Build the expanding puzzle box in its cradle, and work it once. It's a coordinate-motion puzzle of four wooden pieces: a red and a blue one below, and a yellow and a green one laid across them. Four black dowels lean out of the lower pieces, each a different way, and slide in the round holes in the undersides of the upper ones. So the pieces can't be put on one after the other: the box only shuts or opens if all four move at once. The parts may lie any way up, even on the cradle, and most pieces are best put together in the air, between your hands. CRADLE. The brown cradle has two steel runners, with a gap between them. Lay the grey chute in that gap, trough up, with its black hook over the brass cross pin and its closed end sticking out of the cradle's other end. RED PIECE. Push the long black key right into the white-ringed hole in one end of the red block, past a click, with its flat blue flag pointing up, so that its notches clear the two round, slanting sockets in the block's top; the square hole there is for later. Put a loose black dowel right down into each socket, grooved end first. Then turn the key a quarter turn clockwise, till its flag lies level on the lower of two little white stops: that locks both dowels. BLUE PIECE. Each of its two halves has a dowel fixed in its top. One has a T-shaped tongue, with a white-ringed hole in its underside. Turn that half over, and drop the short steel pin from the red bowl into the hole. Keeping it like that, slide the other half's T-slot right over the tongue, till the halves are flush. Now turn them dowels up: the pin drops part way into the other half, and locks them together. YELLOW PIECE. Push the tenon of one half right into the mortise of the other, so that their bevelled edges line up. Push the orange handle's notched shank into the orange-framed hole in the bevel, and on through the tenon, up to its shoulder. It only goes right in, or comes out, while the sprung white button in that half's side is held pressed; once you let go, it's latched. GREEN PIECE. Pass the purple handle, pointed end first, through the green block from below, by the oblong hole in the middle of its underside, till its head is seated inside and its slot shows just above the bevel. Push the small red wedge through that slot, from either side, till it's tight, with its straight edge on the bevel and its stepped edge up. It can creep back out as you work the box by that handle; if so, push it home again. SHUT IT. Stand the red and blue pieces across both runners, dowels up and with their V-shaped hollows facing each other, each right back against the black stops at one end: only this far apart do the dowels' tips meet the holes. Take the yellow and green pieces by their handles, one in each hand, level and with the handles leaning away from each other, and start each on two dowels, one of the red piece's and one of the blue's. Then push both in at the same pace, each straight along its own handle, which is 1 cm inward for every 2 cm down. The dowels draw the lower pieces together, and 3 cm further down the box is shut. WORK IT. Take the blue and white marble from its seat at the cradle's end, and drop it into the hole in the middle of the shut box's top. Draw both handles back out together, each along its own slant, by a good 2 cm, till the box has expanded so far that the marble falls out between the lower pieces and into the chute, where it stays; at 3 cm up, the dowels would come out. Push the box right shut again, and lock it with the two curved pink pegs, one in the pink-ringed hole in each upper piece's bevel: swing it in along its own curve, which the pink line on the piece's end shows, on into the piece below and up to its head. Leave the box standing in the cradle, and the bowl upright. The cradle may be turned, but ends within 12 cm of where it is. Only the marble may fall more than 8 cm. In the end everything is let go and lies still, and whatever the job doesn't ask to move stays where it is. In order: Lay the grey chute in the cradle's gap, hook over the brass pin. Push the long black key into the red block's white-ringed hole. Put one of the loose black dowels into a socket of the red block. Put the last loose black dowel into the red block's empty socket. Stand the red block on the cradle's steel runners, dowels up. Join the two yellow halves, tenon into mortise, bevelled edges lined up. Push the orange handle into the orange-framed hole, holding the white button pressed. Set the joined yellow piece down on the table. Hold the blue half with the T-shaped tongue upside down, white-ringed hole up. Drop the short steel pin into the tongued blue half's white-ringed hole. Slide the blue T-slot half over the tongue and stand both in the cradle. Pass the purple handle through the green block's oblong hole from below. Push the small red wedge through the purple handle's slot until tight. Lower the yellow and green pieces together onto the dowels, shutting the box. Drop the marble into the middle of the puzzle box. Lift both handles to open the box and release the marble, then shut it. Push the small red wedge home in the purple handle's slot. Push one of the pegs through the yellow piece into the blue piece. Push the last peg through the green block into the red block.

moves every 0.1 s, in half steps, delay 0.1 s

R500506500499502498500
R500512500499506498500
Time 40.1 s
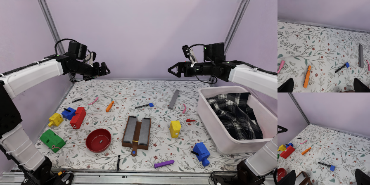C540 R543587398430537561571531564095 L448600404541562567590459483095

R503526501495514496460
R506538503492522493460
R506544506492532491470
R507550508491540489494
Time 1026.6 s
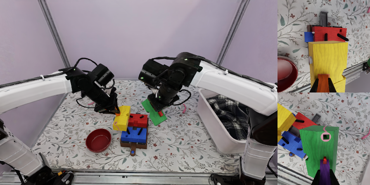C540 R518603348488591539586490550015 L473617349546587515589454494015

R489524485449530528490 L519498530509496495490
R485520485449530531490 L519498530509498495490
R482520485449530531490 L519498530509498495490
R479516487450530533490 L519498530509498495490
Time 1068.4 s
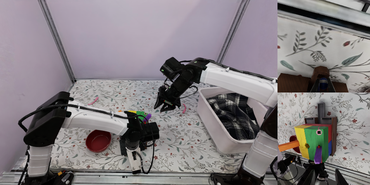C540 R520614354453588506588547491033 L490657325492598516403496475013

R551488472495492496500 L519392505498482480490
R536502471494492494500 L518388504497476479490
R530506472493492495500 L522396502495476480490
R524504473494494497500 L524388502494470473490
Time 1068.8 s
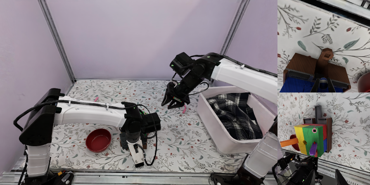C540 R528609354452588507587548491033 L492647327494599516405500469013

R520500478496494497500 L521384500492466470490
R515500478 L518390499492466473490
R513500479 L518380499491464468490
R512500480 L517376497490464466490
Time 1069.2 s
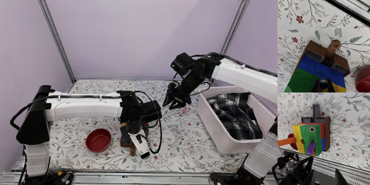C540 R530609353454588506588547492033 L496634330503599514411509455013

R512500480 L510386494490466469490
R512500480 L509378495489464467490
R512500480 L503374494489464467490
R512500480 L502382492488466470490
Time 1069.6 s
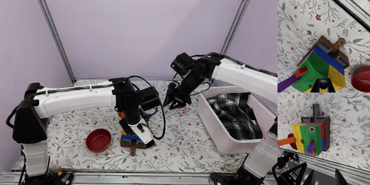C540 R530609353454588506588547492033 L497622331511599513420517442013

R512500480 L497382495487462468490
R512500480 L494384497484458468490
R511500482 L491402508482452471490
R507500487 L491418517479448475490
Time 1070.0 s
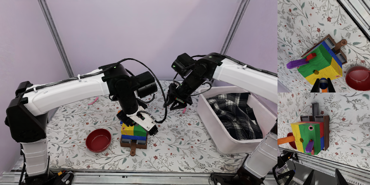C540 R531609352454589505588547493033 L497612333518598511431520430013

R503502494 L490450526477446483490
R501504497 L493478533475446489490
R499504498 L497508540475446496490
R499504498 L499524544472444499490
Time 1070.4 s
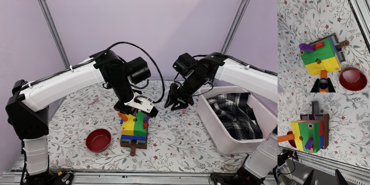C540 R531609351454588504588547493033 L494604338523597510452520414013

R499504498 L501526543474444499490
R499504498 L499518544476444498490
R499504498 L500518537479450496490
R499504498 L503520530483456494490
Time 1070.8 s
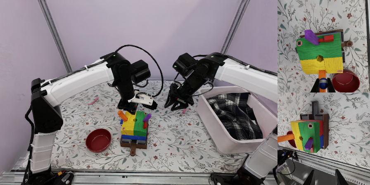C540 R531609351454588504588547493033 L492613348516599503479507402013

R499504498 L505510513487470493490
R499504498 L510514506491480491490
R499504498 L514522501492486493490
R499504498 L514528501492488493490
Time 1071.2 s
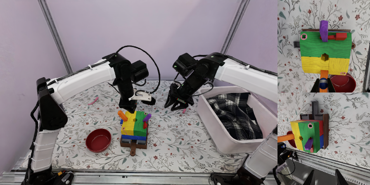C540 R531609351454588504588547493033 L490616352515599501493502400013

L515514503495490491490
L517510502497492490490
L516508500499494489490
L517508497499496489490
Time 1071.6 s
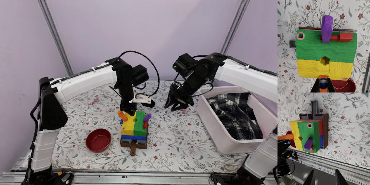C540 R532609351454589504588546493033 L490621352513599499497499400013

L517504497499496489490
L518492499499496487490
L518488499501496486490
L515490498500496488490
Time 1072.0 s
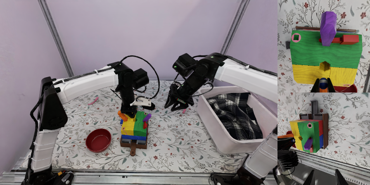C540 R532609351454589504588546493033 L490626352513599498497499400013

L514484497500496488490
L514476497502496487490
L514476497502496487490
L513476495500496488490
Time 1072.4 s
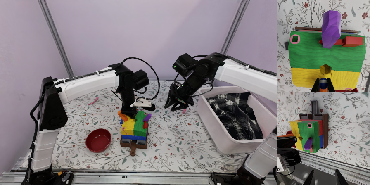C540 R532609351454589504588546493033 L490627353513599498497498400013

L511472496500496488490
L511472496500498488490
L513472495500498488490
L513472495500498488490
L513472495500498488490
L513472495500498488490
L513472495500498488490
L511472496502498487490
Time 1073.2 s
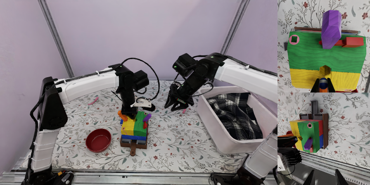C540 R532609351454589504588546493033 L490628353513599498498498400013

L510472497503498489490
L506474499504498491490
L503482498
L503490498
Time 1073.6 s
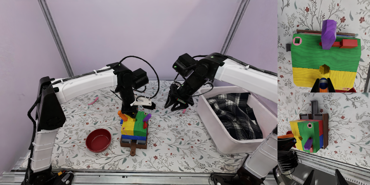C540 R532609351454589504588546493033 L491625352517599498499498400013

L503492498
L503492498
L502492499
L503492498
L502492499
L502492499
L502492499
L502492499
L502492499
L502492499
L502492499
L502494499
L502496499
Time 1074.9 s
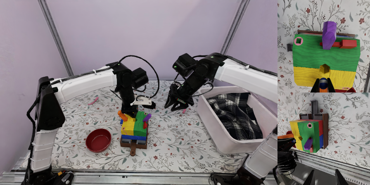C540 R532609351454589504588546493033 L491625352518598499499499400013

hold
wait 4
L502506499
L502510499
L502514499497500502490
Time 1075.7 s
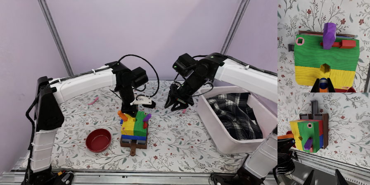C540 R532609351454589504588546493033 L492624352518598499499499400013

L501520497
L501526497494500501490
L501526497495500503490
L501526497495500503490
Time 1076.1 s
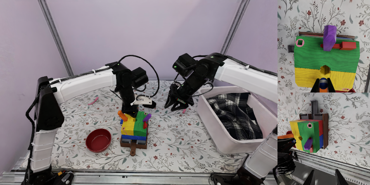C540 R532609351454589504588546493033 L492625352519598499499499400013

L502524499495500503490
L502526499495500503490
L501528497493498504490
L499528498494498506490
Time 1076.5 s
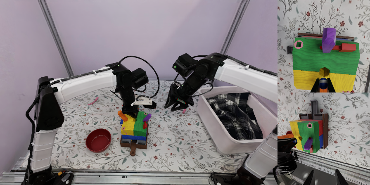C540 R532609351454589504588546493033 L493625352520598498499498400013

L497526499496498505490
L497526499496500505490
L497526499496500505490
L497522499496500505490
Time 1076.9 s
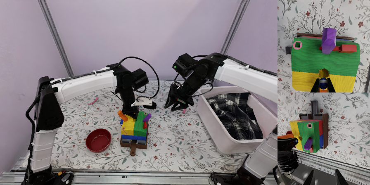C540 R532609351454589504588546493033 L493626352520598498500498400013

L497520499496500505490
L497520499496500505490
L496522500496500505490
L496522500496500505490
L496522500497500506490
L496520500497500506490
L496520500497500506490
L496520500497500506490
L496520500497500506490
L496520500497500506490
L496520500497500506490
L496520500497500506490
L496518500496500505490
L495512498
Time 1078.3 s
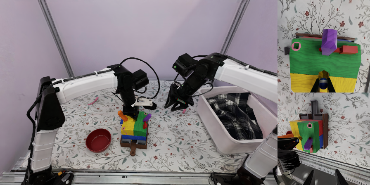C540 R532609351454589504588546493033 L493627352520598497500497400013

L495506498
L495502498
L495502498
L495502498
L495502498
L495502498
hold
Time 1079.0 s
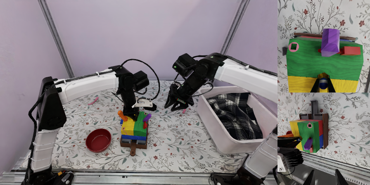C540 R532609351454589504588546493033 L493629352518598496500496400013

hold
hold
L498496501
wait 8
L500496500502500499514
L503496501502500499513
L501496502502500499512
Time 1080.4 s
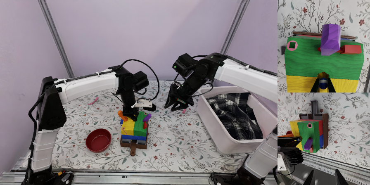C540 R532609351454589504588546493033 L492629352518598495500495400019

L501496502
hold
hold
hold
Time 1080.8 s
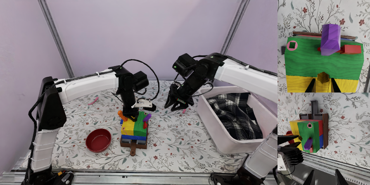C540 R532609351454589504588546493033 L492629352518598495500495400025

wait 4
L500492500
L500484500
L500468500
L500452500
L499434503502494499500
L491432500500490500500
L478444498495480503513
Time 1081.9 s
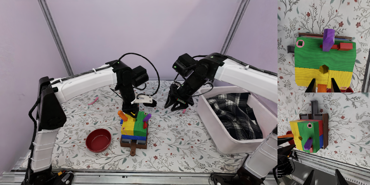C540 R532609351454589504588546493033 L493623352520598497500497400025

L469458497491470505513
R488502500 L460468497490458506509
R478502498 L458466498490450503500
R457506501 L455460498493444499500
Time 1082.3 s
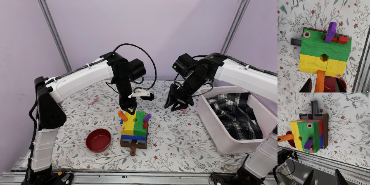C540 R531610351454589504588546493033 L489615352519598497513494401038

R437508503 L452452497495442496500
R422512507 L451454495495440496500
R417516512504502503500 L453464494493438495500
R430518514504504503500 L460482495493440495500
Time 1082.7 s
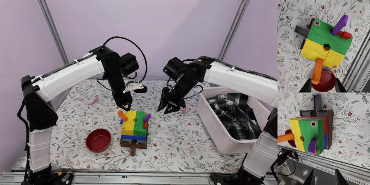C540 R524613350455589500589545493033 L484609352522598499534492406038

R444518515506504503500 L467496493493440492500
R464510513508504502500 L483504494498442485500
R475504512509504504500 L495506496503442477500
R486500508508504502500 L504510500505444472500
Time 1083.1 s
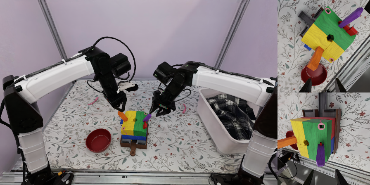C540 R515618350454589499589546492033 L477608349523597500558487419038

R492500507506502499500 L512512505506444469500
R497504504 L516514512505444468500
R501504502 L514514517502442467500
L512508518499442469500
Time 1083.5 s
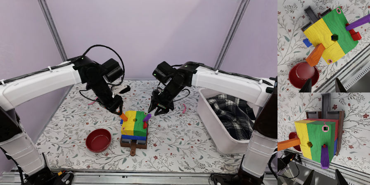C540 R513618351452588501588547493033 L474612345532595508576480439038

L509500520494444469500
L505494522491444471500
L503496521489444472500
L504502519487448473500
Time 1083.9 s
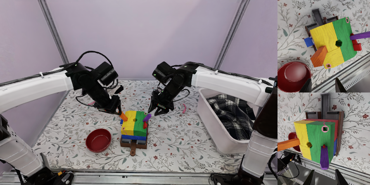C540 R514618352453588502588547493033 L473614346539591514587469461038

L504506516485450474500
L512514516487458477500
L517518518491466480500
L520514516496476484500
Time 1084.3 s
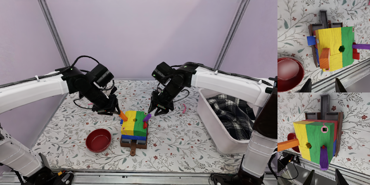C540 R514618352454589503589546493033 L472616347543589517590460483038

L520512516498484488500
L522508515501490490500
L521512513502492492500
L519518510502494495500
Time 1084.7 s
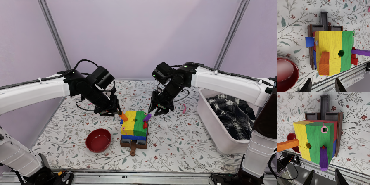C540 R514618352454589503589546493033 L473618348545587518589456491038

L519520510502496495500
L520520512
L518516511
L517514509
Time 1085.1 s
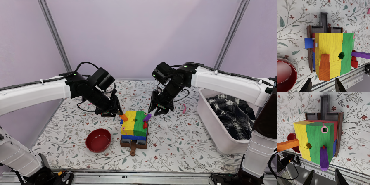C540 R514618352454589503589546493033 L474620348546587519589454493038

L516512507
L513514507
L512514505
L512514505
